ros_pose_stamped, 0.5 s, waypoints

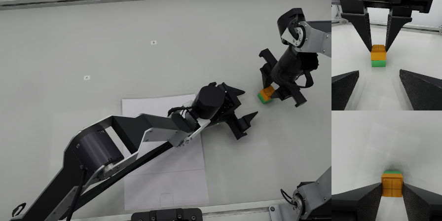R 322 -313 42, 1 0 -100, -94 -35 -1, 31. L 295 -248 32, 32 -89 -33, -94 -33 -1, 67. Camera 12 6 704, 39 -4 -92, -9 -100 0
right_pose: {position: {x: 0.3217, y: -0.3130, z: 0.0424}, orientation: {x: -0.821, y: 0.571, z: -0.004, w: 0.001}}
right_gripper: {position: 0.0309}
left_pose: {position: {x: 0.2954, y: -0.2479, z: 0.0323}, orientation: {x: 0.666, y: -0.472, z: 0.473, w: 0.331}}
left_gripper: {position: 0.0674}

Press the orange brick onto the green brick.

right_pose: {position: {x: 0.3208, y: -0.3133, z: 0.0390}, orientation: {x: -0.819, y: 0.573, z: 0.000, w: -0.002}}
right_gripper: {position: 0.0489}
left_pose: {position: {x: 0.2964, y: -0.2476, z: 0.0321}, orientation: {x: 0.669, y: -0.470, z: 0.473, w: 0.330}}
left_gripper: {position: 0.0658}
